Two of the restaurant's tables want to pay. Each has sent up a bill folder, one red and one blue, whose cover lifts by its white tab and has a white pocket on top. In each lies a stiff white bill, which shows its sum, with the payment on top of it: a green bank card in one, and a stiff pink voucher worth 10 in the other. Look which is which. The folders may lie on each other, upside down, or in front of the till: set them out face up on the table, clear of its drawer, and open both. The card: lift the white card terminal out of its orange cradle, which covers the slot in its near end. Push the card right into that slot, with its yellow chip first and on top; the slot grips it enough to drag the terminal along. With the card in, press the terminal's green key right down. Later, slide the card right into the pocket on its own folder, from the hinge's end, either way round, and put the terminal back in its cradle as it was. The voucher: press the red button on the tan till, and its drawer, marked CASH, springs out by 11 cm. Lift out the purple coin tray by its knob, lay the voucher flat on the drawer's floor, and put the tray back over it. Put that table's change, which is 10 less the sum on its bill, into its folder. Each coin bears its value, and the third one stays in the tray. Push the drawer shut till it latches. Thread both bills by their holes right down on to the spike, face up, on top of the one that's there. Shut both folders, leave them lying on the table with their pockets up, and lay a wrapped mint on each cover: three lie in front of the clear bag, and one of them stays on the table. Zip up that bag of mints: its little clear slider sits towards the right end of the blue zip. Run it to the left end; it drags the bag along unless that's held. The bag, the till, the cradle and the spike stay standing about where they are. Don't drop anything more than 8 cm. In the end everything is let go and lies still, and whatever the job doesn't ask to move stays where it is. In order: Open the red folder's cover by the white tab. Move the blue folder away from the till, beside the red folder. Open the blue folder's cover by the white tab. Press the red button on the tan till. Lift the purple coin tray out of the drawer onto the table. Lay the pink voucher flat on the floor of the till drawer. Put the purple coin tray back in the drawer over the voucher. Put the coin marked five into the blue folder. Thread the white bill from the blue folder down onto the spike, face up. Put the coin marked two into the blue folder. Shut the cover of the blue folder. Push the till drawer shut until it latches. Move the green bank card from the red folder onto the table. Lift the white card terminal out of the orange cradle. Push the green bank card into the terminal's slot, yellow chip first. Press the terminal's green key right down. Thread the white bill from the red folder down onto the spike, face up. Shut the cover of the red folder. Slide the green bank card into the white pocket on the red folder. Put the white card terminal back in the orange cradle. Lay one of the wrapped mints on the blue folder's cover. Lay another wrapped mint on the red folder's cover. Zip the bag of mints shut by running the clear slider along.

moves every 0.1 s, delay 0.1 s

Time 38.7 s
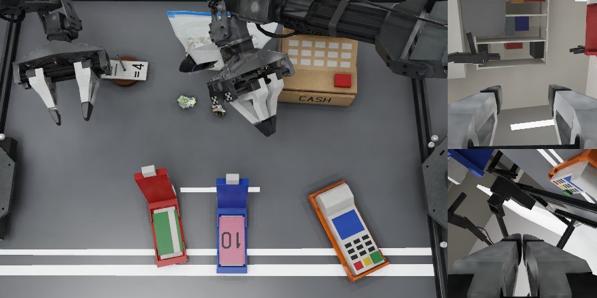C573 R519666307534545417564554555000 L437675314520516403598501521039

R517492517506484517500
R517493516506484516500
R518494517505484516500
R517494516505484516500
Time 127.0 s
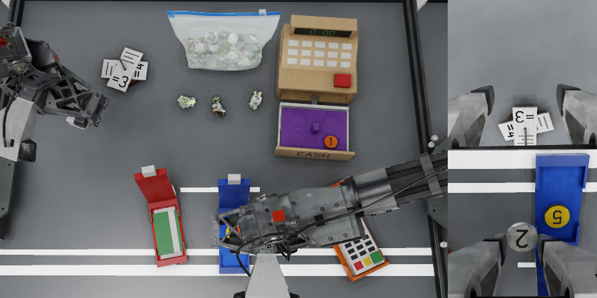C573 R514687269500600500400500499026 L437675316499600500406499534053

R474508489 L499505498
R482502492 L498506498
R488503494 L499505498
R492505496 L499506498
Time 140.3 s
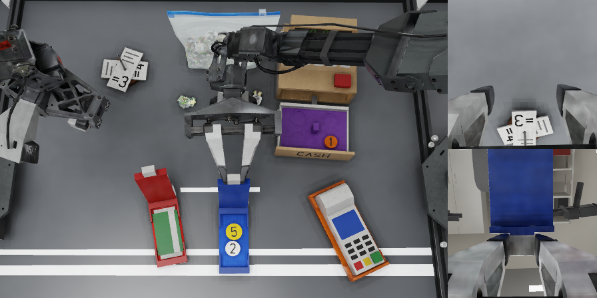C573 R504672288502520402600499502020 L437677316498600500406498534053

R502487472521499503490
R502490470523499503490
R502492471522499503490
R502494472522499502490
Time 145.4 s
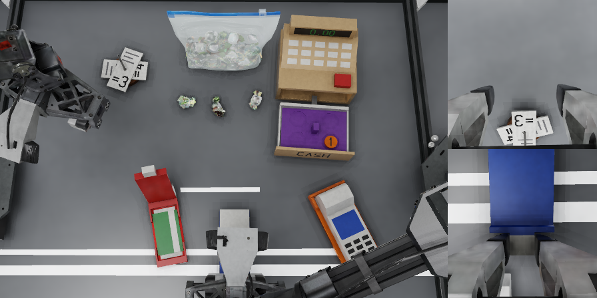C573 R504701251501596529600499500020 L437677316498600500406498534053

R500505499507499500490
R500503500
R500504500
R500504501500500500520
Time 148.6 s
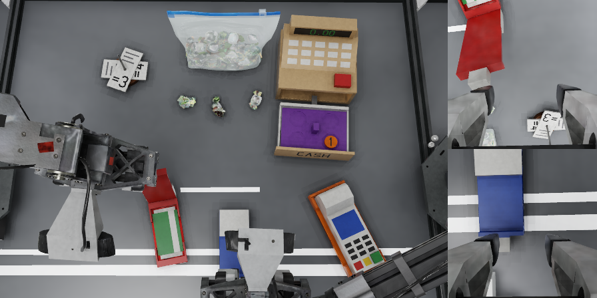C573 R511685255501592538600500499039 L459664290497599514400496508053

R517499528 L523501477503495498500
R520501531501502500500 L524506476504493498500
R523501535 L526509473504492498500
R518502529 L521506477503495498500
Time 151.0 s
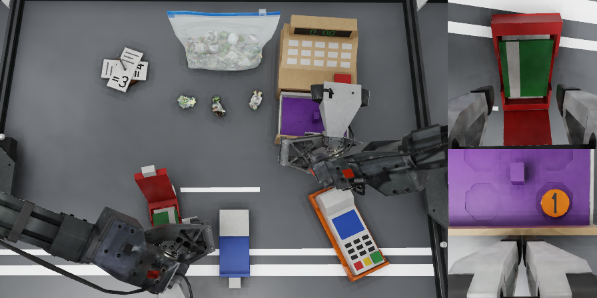C573 R542698313503591542600500492000 L476699271491595530402497480053

R502503535500500499500 L504496501
R502503530 L504495502
R504504534 L504495501
R504505536 L504495501
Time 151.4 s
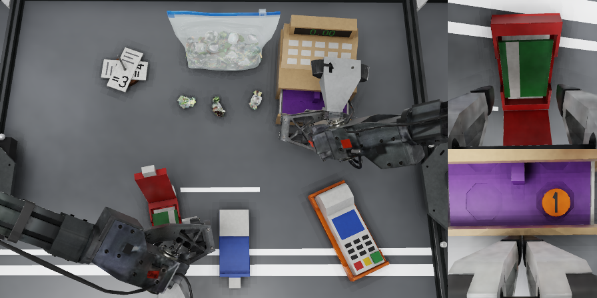C573 R543698323503591542600500492000 L476699271490595530402497480053

R504506529 L504495501
R503505522 L504495501
R501505516 L503495501
R501505516 L503495502
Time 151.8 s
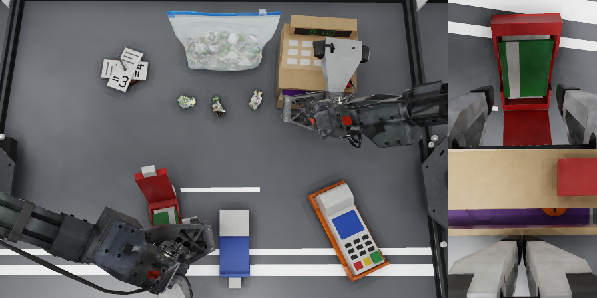C573 R544699331503591542600501492000 L476699271490595530402497479053

R502505518 L504495501
R500504513 L503495502
R501504510 L504495501
R499503505 L504495501
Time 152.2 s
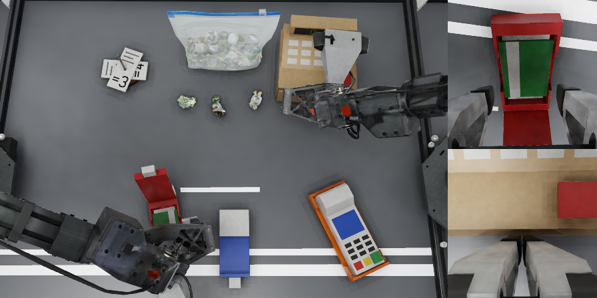C573 R544699334503591542600500492000 L476699271490595530402497479053

R497501504 L504495501
R498501497 L503495502
R501501492 L504495501
R501501490 L504495501
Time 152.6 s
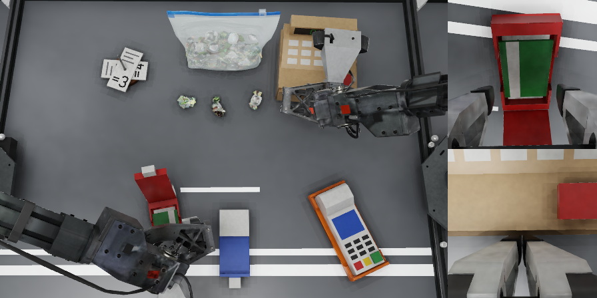C573 R544698334504591542600500492000 L476699271490595530402497479053

R501502489 L504495501
R501503488 L504495501
R501503488500499498500 L503495501
R501503489 L503495501
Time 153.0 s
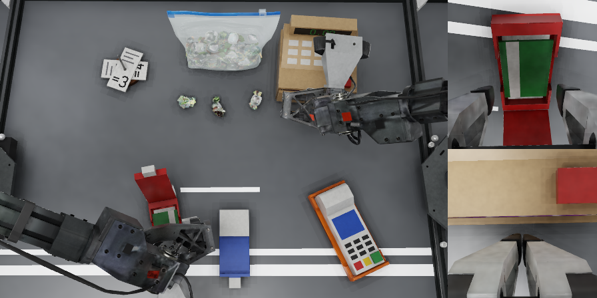C573 R544698331503590542600500491000 L476699271490595530402497479053

R501503491 L503495501
R502504495 L503495501
R503504497 L503495501
R500504498 L503495501
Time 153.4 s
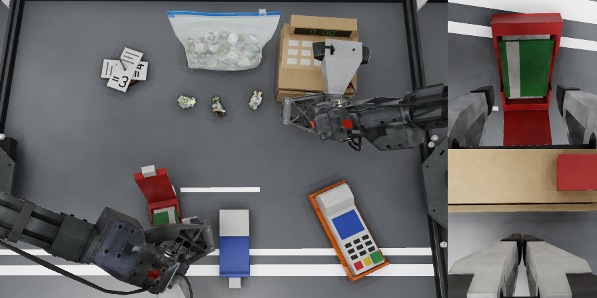C573 R544697329503590543600500492000 L476699271490595530402497479053

R497503499 L503495502
R498504499 L503495501
R496503499 L502496501
R497504499 L502497500
R498504499 L502496499
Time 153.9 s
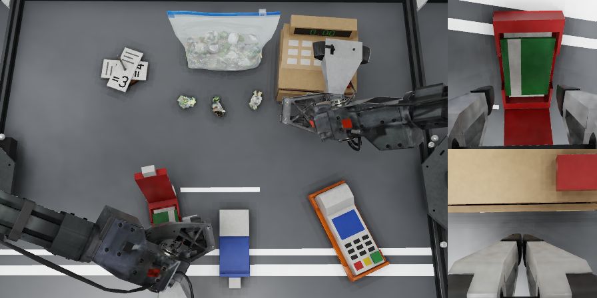C573 R544697329504590543600500492000 L476699271491595530402497479053

R498505499 L502497499
R498504499 L502497499
R498504499 L502497499
R498505499 L502497499
R498505499 L501497499
R498505499 L501497499
R498504499 L502497499
R498505499 L502497499
R498503499 L502497499
R499503499 L502496499
R499503499 L502497499
R498502499 L502497499
R498503499 L502497499
R499503499 L502497499
R499503499 L502497499
R498503499 L502496500
R498503499 L501497499
R499503499 L502497499
R499503499 L502497499
R499503499 L502497499
R498502499 L502497499
R498502499 L502496500
R499503498 L502497499
R499503499 L502497499
R498502499 L502497499
R499503499 L502497499
R499503499 L502497499
R499503499 L503496499
R499503499 L501497499
R499503499 L502497499
R498503499 L502497499
R499503499 L502497499
R499502499 L502497499
R499503499 L501497499
R499503499 L502497499
R499503499 L501497499
R498502499 L501497499
R499502499 L501497499
R498503499 L502497499
R499503499 L502497499500501499507
R499503499 L502498500500501499507
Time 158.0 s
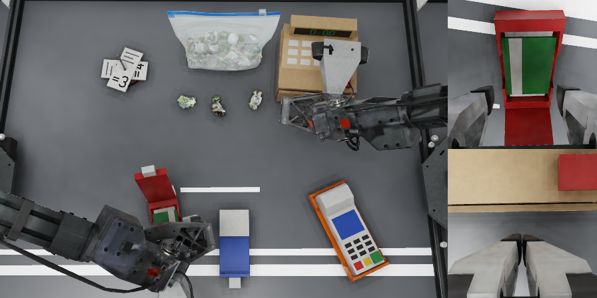C573 R543697329504590543600500492000 L476698271491595530402497479055

R499503499 L501498499
R499503499
R499503499
R499503499
R498502499 L500498499500500499490
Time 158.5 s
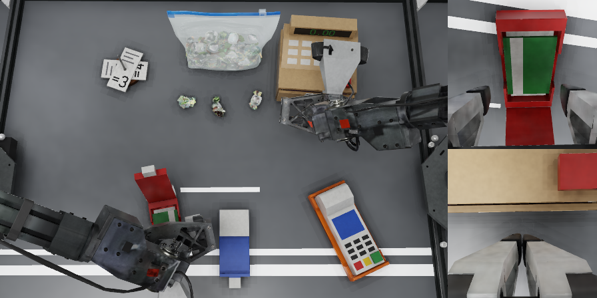C573 R543698329504590543600499492000 L477698271492595530402498479060

L500498499500500499490
L500500499500500500494
hold
hold
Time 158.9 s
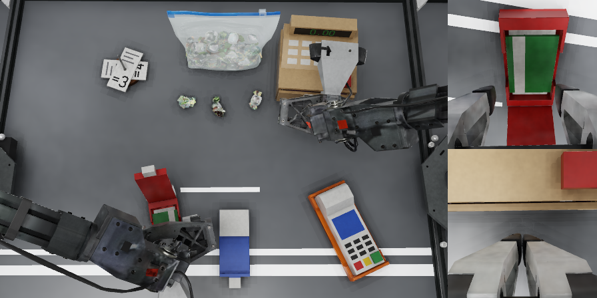C573 R543698329505590542600499492000 L477698271492595530402499479051

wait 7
L496510505500500501500
L492517510501500502500
L490521513501500503500
L490521513501500503500
L492520512
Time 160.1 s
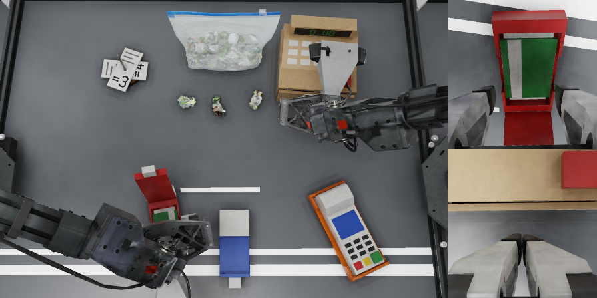C573 R543698329505590542600499492000 L476701272492595530402499480051

L493515510
L494514506
L494513504
L494513502
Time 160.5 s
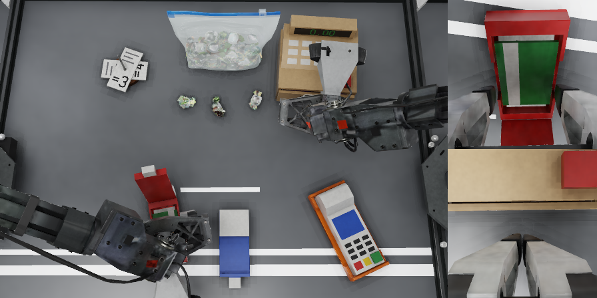C573 R543698329505590542600499492000 L475704274492595530402498480051

L494514503
L494511503
L494509503
L497506502500500501500
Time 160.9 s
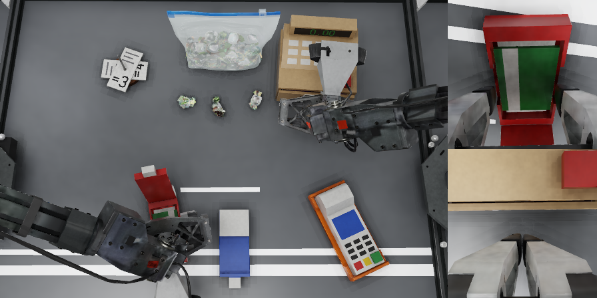C573 R543698329505590542600499492000 L475706274492595530402498480051

L499503502500500500500
L498503502
L498503501
L498503501500500500460
L498503501500500500460
L499503502500500500460
L498504502500500500460
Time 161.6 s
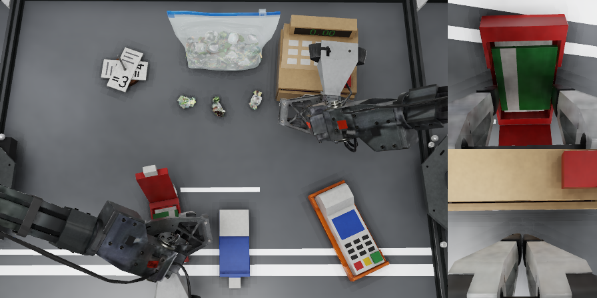C573 R543698329505590542600499492000 L475705274492595530402498480045

L498504502500500500460
L498504502
L498504502
L498503502
L498503502
L497504502
L498503502
L497504502
L498503502
L497504502
L498503501
L497504502
L498503501
L498503502
L497504502
R498486495501499502500 L497500502
R496471491502499503500 L497496502
R494469490502498503500 L497494502
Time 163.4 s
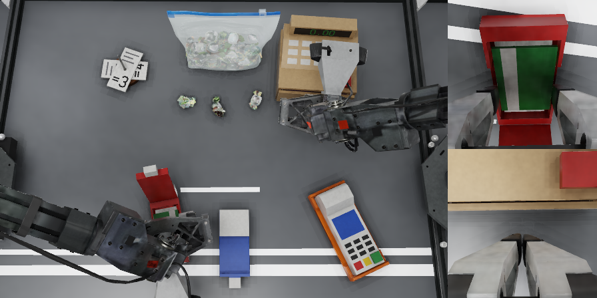C573 R543696328504590543600499492000 L475705274493595530402499480045

R491477485507494504500 L499489502
R489485480512490504500 L501485500
R488492477514487504500 L503472502498500498490
R489497479514487503500 L504462502496499496490
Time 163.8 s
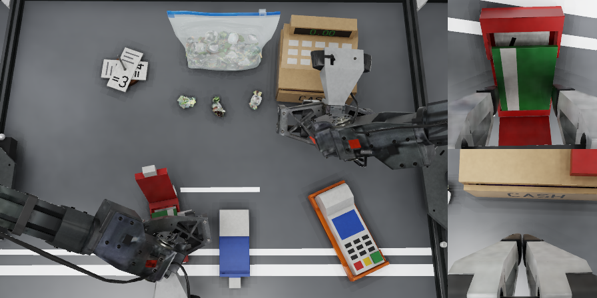C573 R540689324498587550600504497000 L475703274492595530402498480045

R493500487511491502500 L504465504496498496490
R492501487512490502540 L503464506491496495490
R490500485514489503540 L502461506487494493490
R493500487512491502540 L501468506489495494490
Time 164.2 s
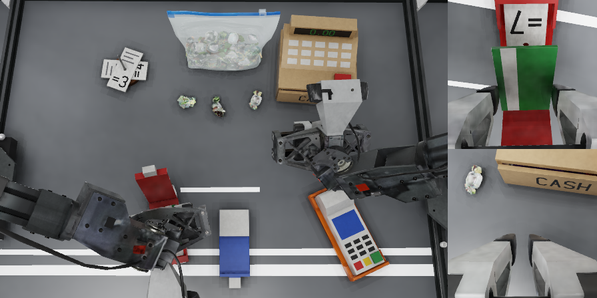C573 R535687318486578561599509511010 L476692274495597524402500479045

R492499487512490502532 L500469506488495494490
R491498488513490502519 L500468505486495494490
R493498490512492502508 L500471504488495494490
R493499487512491502500 L502469505488495493490
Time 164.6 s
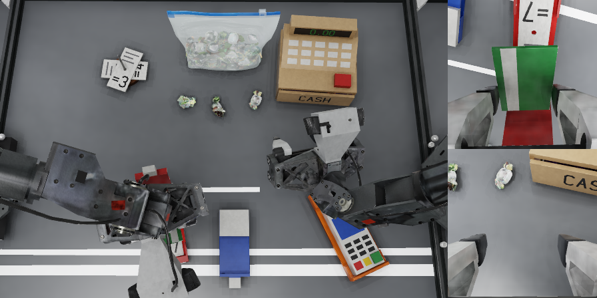C573 R530686312473566570596512525061 L477678275504600507404505472045

R492498488513491503500 L504466504487496493490
R493498489512491502500 L505468504487496493490
R489496485513490503500 L508467509485494492490
R485495483515489505500 L511464511483493490490
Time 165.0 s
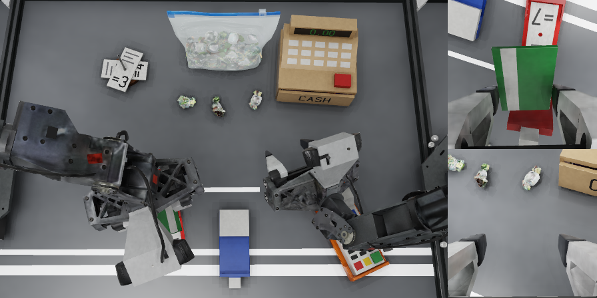C573 R526685307464556574593512536061 L478668276510599494406508467045

R482494479517487506500 L515464518481493488490
R480493478518486506500 L518467522480493488490
R481493479518486506500 L524479527480492489490
R482493479518487506500 L527488531480491490490
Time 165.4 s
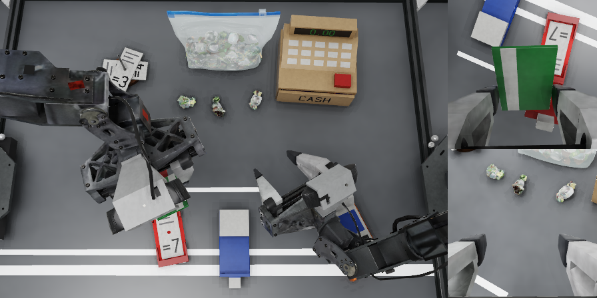C573 R519684299448537577584509553061 L482656282524593472410511458045

R488494486512491505500 L520496522486494493490
R486494486512491505500 L519505523486494494490
R484494487514490505500 L522512524483494493490
R476495498513491505500 L523520527480492492490
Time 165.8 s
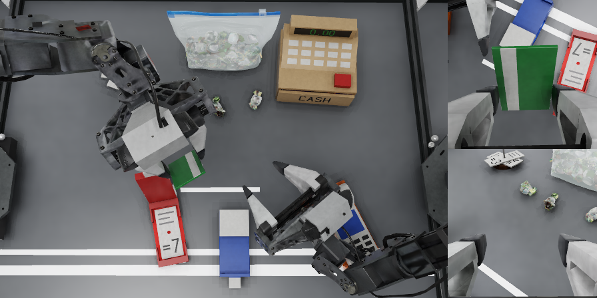C573 R514682293436521574576504564061 L489654290535584458414511451045

R471497510510493504500 L521525529479490491490
R480497514505498503500 L515534522478490491490
R491498513502501502500 L511540515478491491490
R499498505 L507529508484493495490
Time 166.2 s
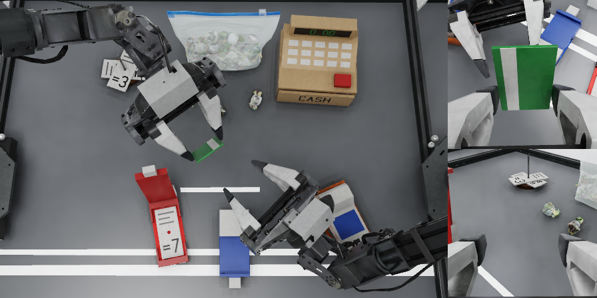C573 R506682294430511570571500571061 L495660298547569445418511443045

R500497501 L504530506485493496490
R500497500 L503535503484494494490
R501498499500500501500 L501535504486494496490
R501498499 L501535506485493496490
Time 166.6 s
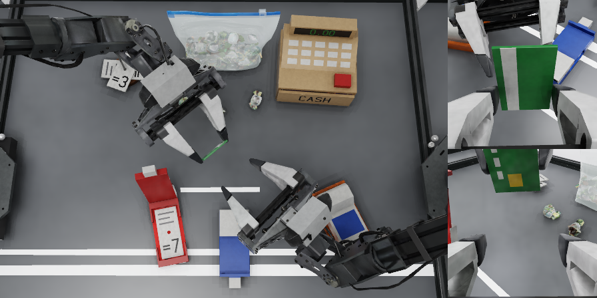C573 R505682294430511570571500571061 L497671301557553437423507437045

R501498500 L500533503485494496490
R502498501 L499533502486495496490
R502498501 L499524503489495497490
R501498500 L500520500491496498490
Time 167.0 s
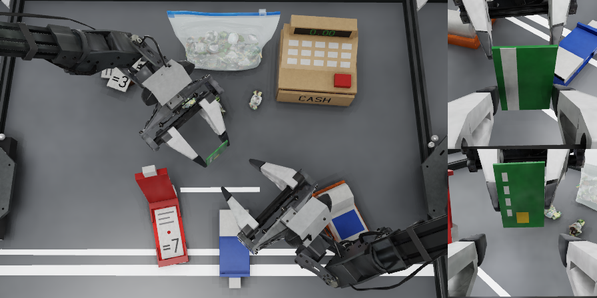C573 R505682294430511570571500571061 L498681302563540434427503432045

R502498501 L502517498493497499490
R502498501 L502515496495498499490
R502498501 L502514496496499499490
R502498501 L502512496496499499490
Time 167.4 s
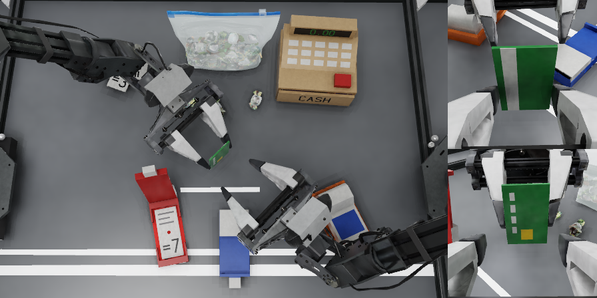C573 R505682294430511570571500571061 L499686302566535434429502430045

R502498501 L502511495496500499490
R502498501 L502510495496500499490
R502498500 L503509494497500499490
R502498501 L503507496
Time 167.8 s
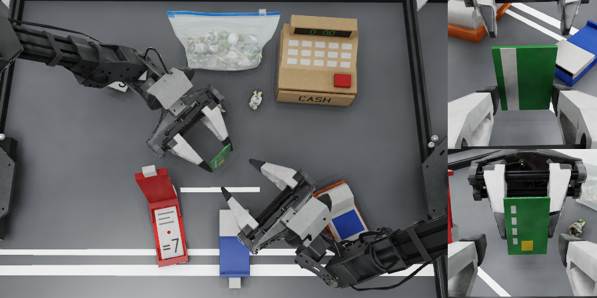C573 R505682294430511570571500571061 L500689302567532433429500429045

R502499501 L502504496
R502498501 L500502497
R502498501 L500501497
R502498501 L500501498
R502498501 L500502497
R502498501 L500502497
R502498501 L500501498
R502498501 L500501497
R502498501 L500502497
R502498501 L500502497
R502499501 L500502498
R502498501 L500502497
